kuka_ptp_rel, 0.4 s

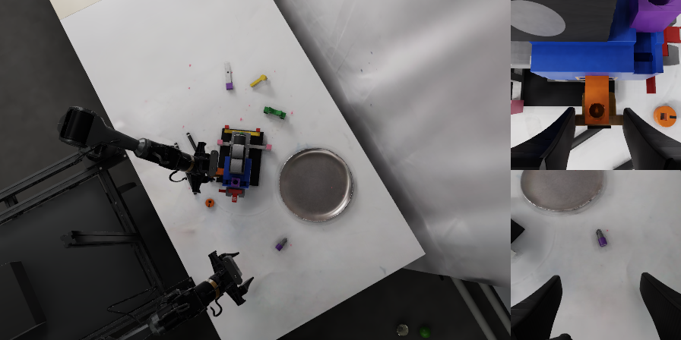R joints 4 48 -34 0 40 0, 233 -283 203, 67 3 -74, 5 -100 0, 77. L joints -43 98 -53 7 23 -15, 287 38 84, 38 -26 -89, -57 -82 0, 45. Camera 310 -223 1442, 8 14 -99, 88 -48 0

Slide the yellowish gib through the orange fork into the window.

R: PTP_REL {A1 0.15, A2 0.07, A3 -0.03, A4 -0.19, A5 -0.02, A6 -0.19}
R: GRIP(77.6)
L: PTP_REL {A1 0.26, A2 1.59, A3 -2.26, A4 -0.48, A5 0.66, A6 0.71}
L: GRIP(32.5)
